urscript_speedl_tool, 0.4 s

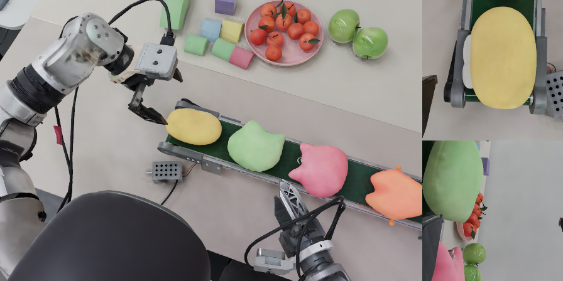R 119 571 119, -35 22 91, -7 -98 21, 69. L -72 543 282, 59 79 -17, -26 -2 -97, 84. Camera 733, 0 94 35, 100 0 0

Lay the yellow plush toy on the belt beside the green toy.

halt
